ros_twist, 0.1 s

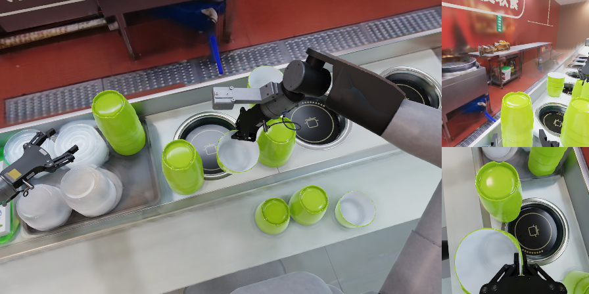R 468 -70 296, 11 48 -87, 97 -23 -1, 3. L 548 336 347, 58 -78 -23, -80 -60 0, 70. Camera 121 76 1047, 39 -12 -91, -30 -96 0

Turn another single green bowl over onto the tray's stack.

right_twist: {linear: {x: 0.003, y: 0.017, z: 0.119}, angular: {x: 0.38, y: -0.60, z: 0.03}}
right_gripper: {position: 0.000}
left_twist: {linear: {x: 0.000, y: 0.000, z: 0.000}, angular: {x: 0.00, y: 0.00, z: 0.00}}
left_gripper: {position: 0.070}
